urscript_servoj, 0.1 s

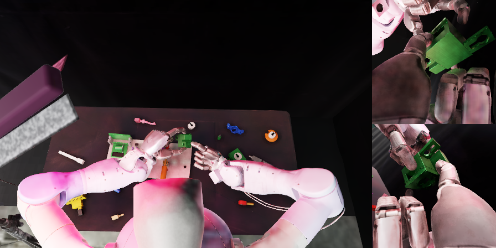R joints 97 -50 -45 105 34 12 26, 419 -58 206, 21 87 44, -35 -35 87, 66, tips -60 -51 201, -58 -130 203, -28 -74 101, -8 -76 93, 11 -84 84. L joints 87 -44 -23 104 -75 -47 -1, 434 -32 222, 17 -87 -47, 93 -2 37, 50, tips -53 66 197, -52 129 197, -28 79 96, -7 80 91, 12 87 82. Camera 74 -35 1201, 41 -1 -91, -3 -100 0
servoj([1.6958, -0.8805, -0.7935, 1.8351, 0.5996, 0.2168, 0.4473]) # right
rq_move(76) # right
set_thumb([-0.060, -0.051, 0.201]) # right
set_index([-0.058, -0.130, 0.203]) # right
set_middle([-0.028, -0.074, 0.101]) # right
set_ring([-0.008, -0.076, 0.093]) # right
set_little([0.011, -0.084, 0.084]) # right
servoj([1.5167, -0.7698, -0.4063, 1.8238, -1.3157, -0.8287, -0.0195]) # left
rq_move(125) # left
set_thumb([-0.053, 0.066, 0.197]) # left
set_index([-0.052, 0.129, 0.197]) # left
set_middle([-0.028, 0.079, 0.096]) # left
set_ring([-0.007, 0.080, 0.091]) # left
set_little([0.012, 0.087, 0.082]) # left

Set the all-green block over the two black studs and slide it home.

servoj([1.6781, -0.8698, -0.7477, 1.8439, 0.6117, 0.1763, 0.4337]) # right
rq_move(79) # right
set_thumb([-0.060, -0.050, 0.201]) # right
set_index([-0.057, -0.130, 0.203]) # right
rq_move(245) # left
